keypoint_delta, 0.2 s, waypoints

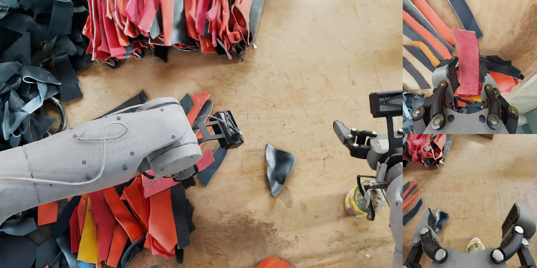R 297 821 260, -10 57 81, 99 2 12, 121. L -33 933 191, 7 100 1, 40 -2 -92, 34. Camera 1025, 0 96 27, 100 0 0

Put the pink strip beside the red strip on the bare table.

L527501471497500502502501495
